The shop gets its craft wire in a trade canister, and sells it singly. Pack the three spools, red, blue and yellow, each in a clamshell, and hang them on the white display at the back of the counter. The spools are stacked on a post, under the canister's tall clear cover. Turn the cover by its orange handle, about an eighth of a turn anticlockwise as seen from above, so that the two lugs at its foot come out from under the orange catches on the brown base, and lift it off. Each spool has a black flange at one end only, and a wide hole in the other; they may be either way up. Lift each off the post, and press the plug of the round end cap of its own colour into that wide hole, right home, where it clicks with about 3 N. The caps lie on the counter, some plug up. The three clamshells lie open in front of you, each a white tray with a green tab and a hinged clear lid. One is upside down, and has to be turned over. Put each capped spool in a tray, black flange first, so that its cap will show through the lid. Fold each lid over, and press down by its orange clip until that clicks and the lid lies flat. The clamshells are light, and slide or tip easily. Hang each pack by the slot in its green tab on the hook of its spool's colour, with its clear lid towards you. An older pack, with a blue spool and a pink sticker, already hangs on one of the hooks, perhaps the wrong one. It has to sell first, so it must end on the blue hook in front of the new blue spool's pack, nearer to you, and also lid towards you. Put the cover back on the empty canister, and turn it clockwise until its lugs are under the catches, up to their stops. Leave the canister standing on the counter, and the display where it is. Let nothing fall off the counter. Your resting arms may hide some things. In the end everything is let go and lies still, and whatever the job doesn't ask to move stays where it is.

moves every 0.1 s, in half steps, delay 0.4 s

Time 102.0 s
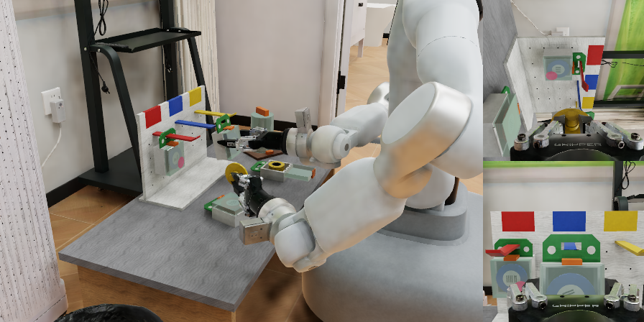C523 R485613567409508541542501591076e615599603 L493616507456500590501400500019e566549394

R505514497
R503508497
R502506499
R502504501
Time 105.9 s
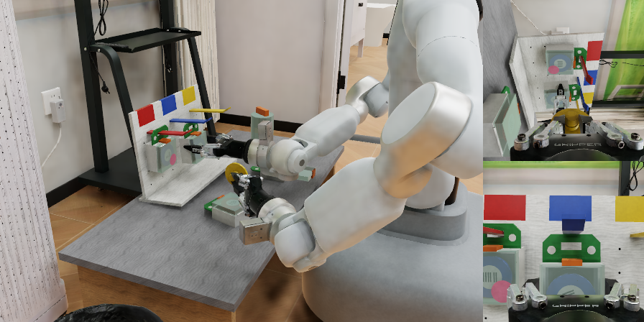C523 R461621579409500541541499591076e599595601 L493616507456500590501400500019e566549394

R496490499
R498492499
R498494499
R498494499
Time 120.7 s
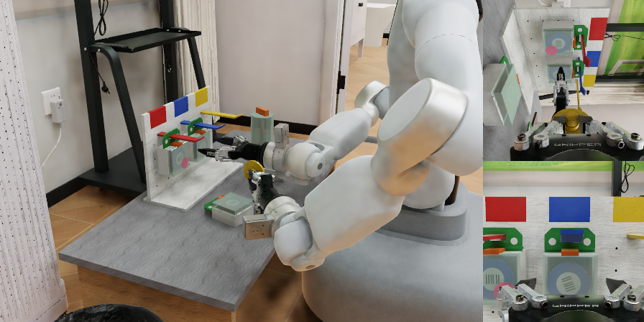C523 R473622574410501544544500590091e605597600 L504616512469500595500400500019e565548394

R457570525492500479500
R450544529495500490500
R445526532
R454514530e457484496
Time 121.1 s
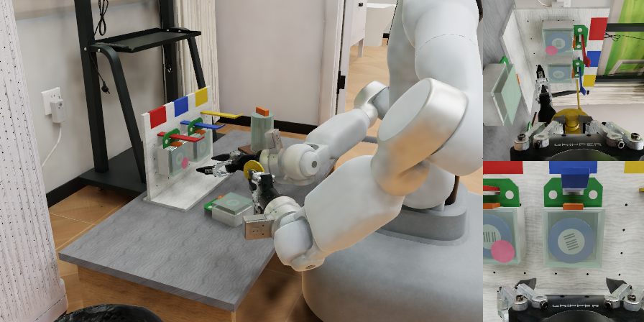C523 R469639575411521540541500591091e604597599 L504616512469500595500400500019e565548394

R464508523e463484499
R474502511
R482502505
R486500504
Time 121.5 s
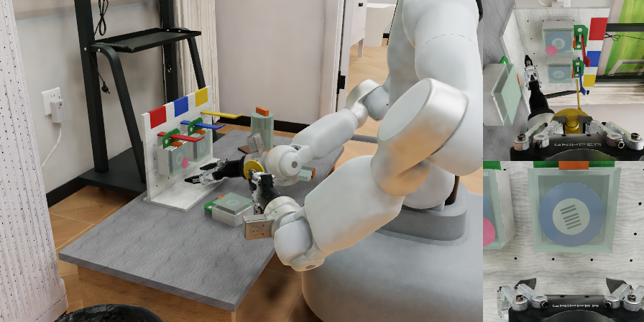C523 R460647580412528539541501591091e598596597 L504616512469500595500400500019e565548394

R486498504
R483498508
R483498509e477486506
R482498511e477484508
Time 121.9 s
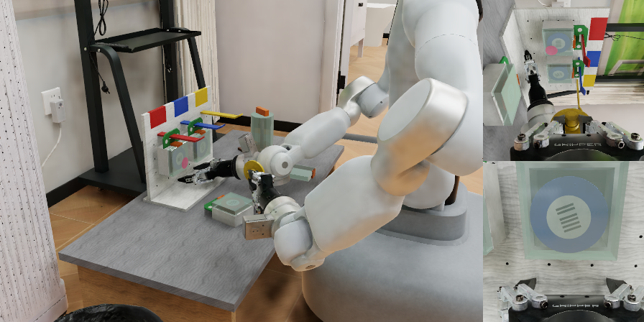C523 R455648582413528539541500591092e593594597 L504616512469500595500400500019e565548394

R482496511
R488496511
R493496508
R496496507
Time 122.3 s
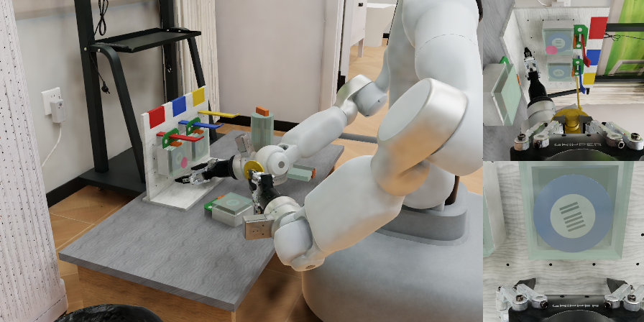C523 R453649582413529539541501591093e591593597 L504616512469500595500400500019e565548394

R496496507
R496496507
R496496507
R496496507
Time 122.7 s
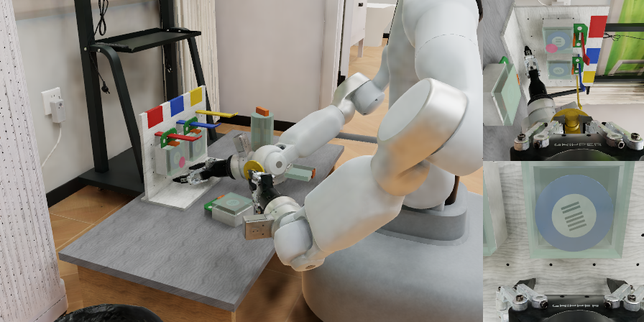C523 R452649583412528539541501591093e590592597 L504616512469500595500400500019e565548394

R496496507
R496496507
R496496507
R496496507
R496496507
R496496507
R517490499502502499490
R537482488502502499490
R571474463500498500492
R598472450
R611466441487498502500
R610460439474498503500
R587460446459498505500
R566464459451498504500
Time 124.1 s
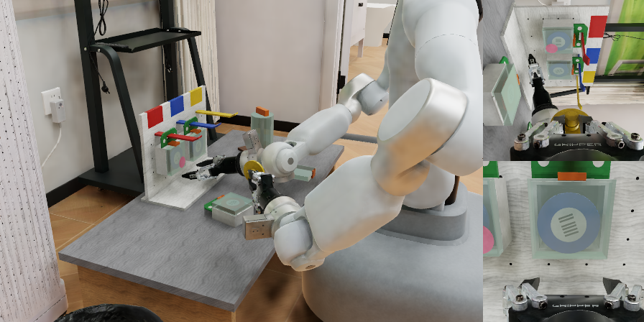C523 R461644580413528541542499591083e596593601 L504616512469500595500400500019e565548394

R552460472450500506500
R549462475450502506500
R547464474448502506500
R547464476448500508500
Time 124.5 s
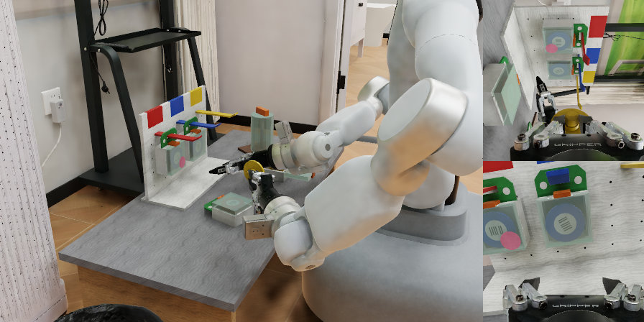C523 R481638569412535533541519589083e610596607 L504616512469500595500400500019e565548394

R549464477450500508500
R550466479450502506500
R549466477449502504500 L501500519497494495490
R546464478451502504500 L499500539495490490490
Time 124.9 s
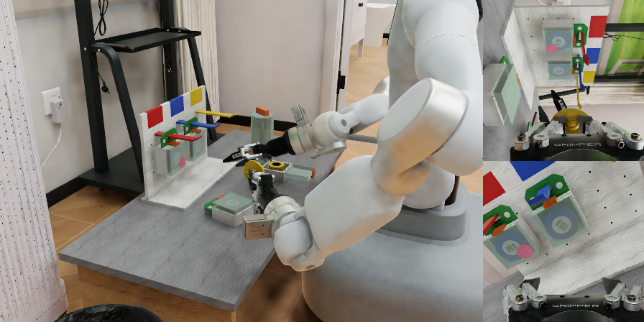C523 R490631563411541519540552576083e623596612 L504616512469500595500400500019e565548394

R546464478450502506500 L506494573491486481490
R549466477450500506500e586492490 L505492595487480473490
R550468479450502506500e588490484 L513482610488480471490
R549470481451502504500 L511478612489480474490
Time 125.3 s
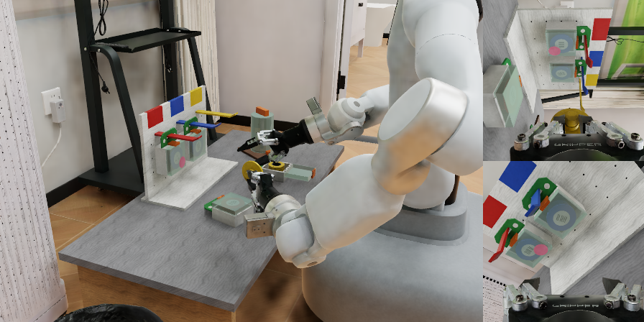C523 R500625557409542504538577551083e636594615 L503617514466503594498400503019e565548394

R547472481453502505500 L507476590493486481490
R545470480453502505500e574482482 L507478569498490485490e519558527
R541478483462500503500e562484481 L501490534498494491490e514536517
R530482490472502502500 L498488514
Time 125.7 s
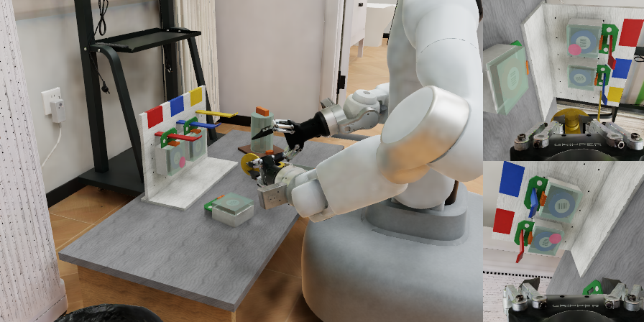C523 R509618551408537489534592519083e651592614 L503618531455522586478403513019e566552395

R515492498485502500500 L496498501
R504498499
hold
hold
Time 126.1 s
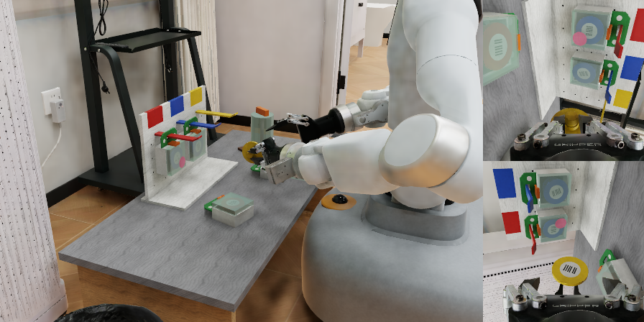C523 R517612546407529479531594490083e663589612 L504616542452529583469406514019e569561399

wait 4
R485504500
R470510497
R457514498
R455516497
R460514494
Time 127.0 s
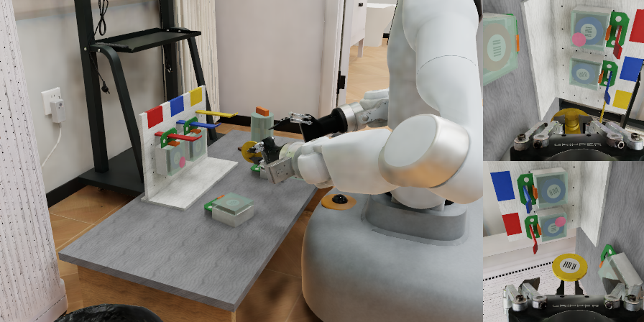C523 R518612546406528478531594486083e665589610 L504616542452529583469406514019e569561399

R465512492
R469510491
R471510492
R483506493
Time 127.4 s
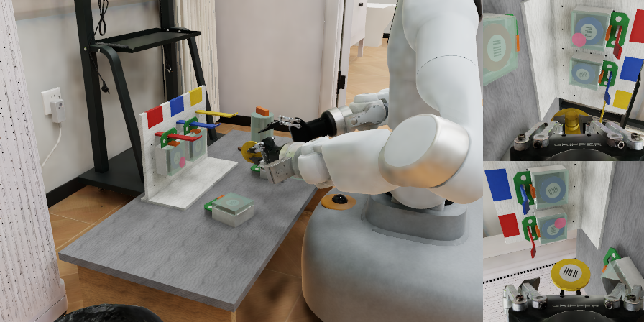C523 R511614546406528479531594486083e659593608 L504616542452529583469406514019e569561399

R495504494
R501502496
R501502498
hold
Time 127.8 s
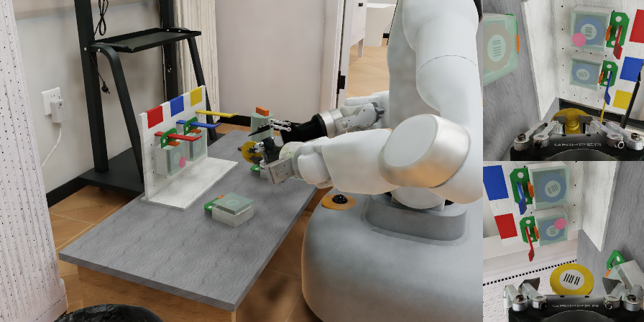C523 R505616545406528479531594486083e654595606 L504616542452529583469406514019e569561399

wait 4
R500502500502500501463
R500502500500500500463
R500500500500500500472
R500500500500500500487
R500500500500500500487
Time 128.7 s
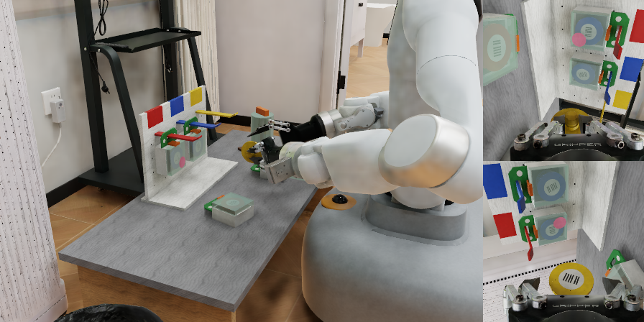C523 R505616544406528479531594486078e654596605 L504616542452529583469406514019e569561399

R500500500500500500487
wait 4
L500498500500500500540
L500498500500500500540
L502500501500500500540
L502502499500500500540
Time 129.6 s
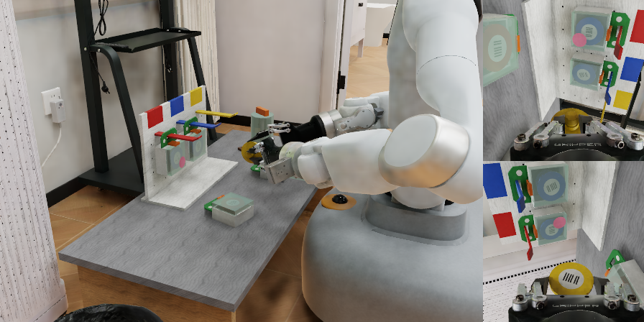C523 R505616544406528479531594486059e654596605 L504616542452529583468406514019e569561399

L502502499500500500540
L502504499500500500528
L502504501500500500513
hold
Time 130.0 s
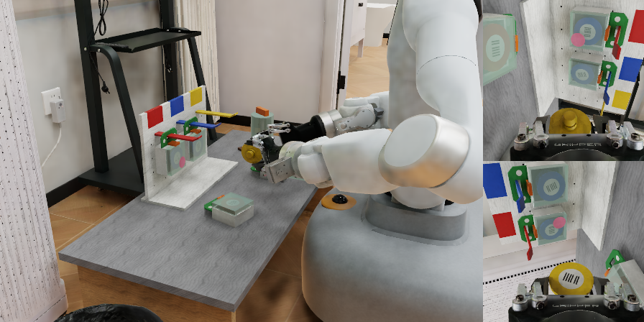C523 R505616544406528479531594486059e654596605 L503615542452528583469406514064e569561399

hold
hold
hold
R508502521504498501490 L507496477
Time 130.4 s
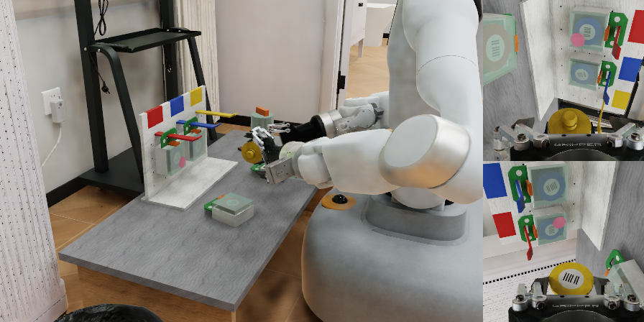C523 R505616544406528479531594486059e654595606 L503615542451528583469406514098e569560398

R519504543510496503490 L511490455
R522510559526488504490 L512486439494500507500
R522514554539482503490 L511484434488500511500
R518514553546480505490 L495494461479498521500
R516512544546478505490 L479500487472494531500
R518516539547476503490 L470500510471494535500
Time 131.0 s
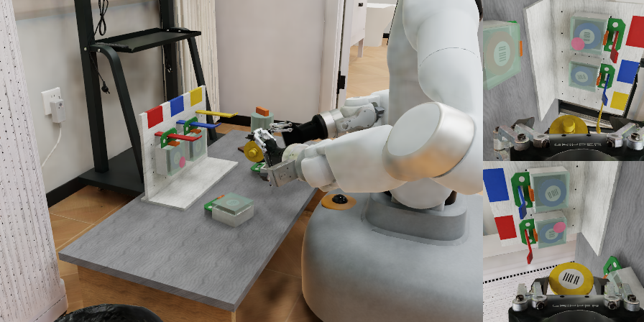C523 R507617549407528477531595492059e656592611 L505614536451528582470406514098e568555396

R517514541547478503490 L467500521471494535500
R517516541546478505490e502458542 L462500524470494537500e512570531
R518516539546478505490e503460538 L464502525470494537500e513572535
R516518544547478503490 L460504522471492535500
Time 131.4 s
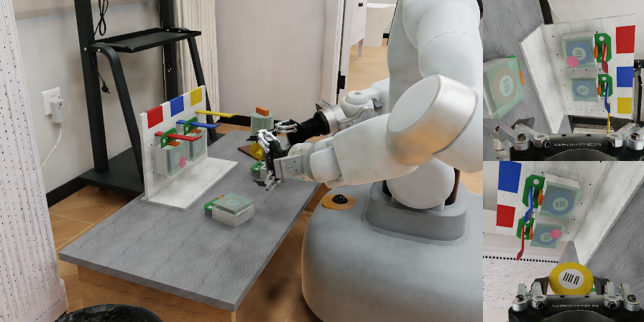C523 R511621558410533473526593527059e656583624 L502615529443532576487406530098e567548393

R518518545547478503490 L460506522471492535500
R517516542546478505490 L460506522470494537500
R518516539546478505490 L463508520470494537500e513568550
R518518539547478503490 L463510520470492537500e520568554
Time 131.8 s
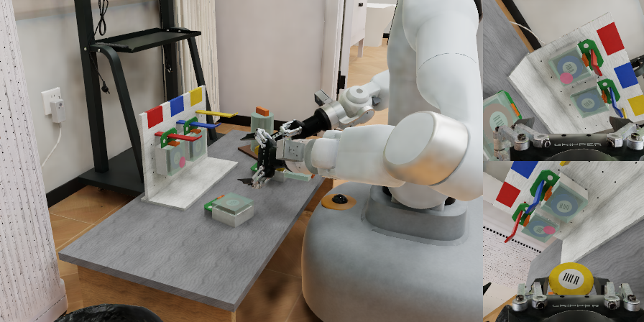C523 R514624566413540471516579559059e656575633 L495616532431532565510415552098e569561399

R519518541547478503490 L461512518469492535500
R517516541544478505490 L461514520469492535500
R517516541545478503490 L461510520468492537500
R519518541545480503490 L463516520469494535500
